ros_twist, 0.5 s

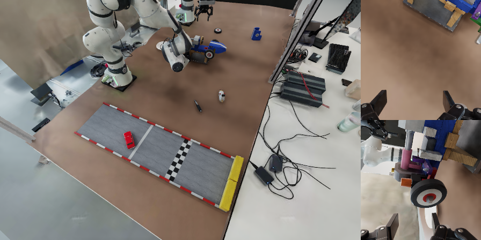R 244 -148 143, -53 81 -25, 27 -13 -96, 56. L 285 251 182, 4 -16 -99, -80 -59 6, 87. Camera 846 -1128 869, -28 48 -83, 87 49 -2

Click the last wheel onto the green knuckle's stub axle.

right_twist: {linear: {x: 0.000, y: 0.011, z: 0.020}, angular: {x: -0.16, y: -0.21, z: 0.26}}
right_gripper: {position: 0.056}
left_twist: {linear: {x: 0.036, y: 0.110, z: -0.032}, angular: {x: 0.06, y: 0.06, z: 0.33}}
left_gripper: {position: 0.088}
